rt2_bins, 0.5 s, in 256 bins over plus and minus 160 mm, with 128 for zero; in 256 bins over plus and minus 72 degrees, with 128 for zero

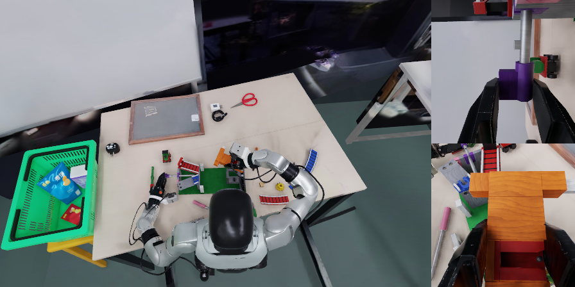R 309 -2 172, 25 75 -62, 93 -37 -6, 44. L 288 278 79, 97 -25 0, 1 1 -100, 27. Camera -153 31 1095, 51 2 -86, -1 -100 -2

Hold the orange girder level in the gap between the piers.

0 115 182 88 122 126 161 255 128 128 128 128 128 128 255
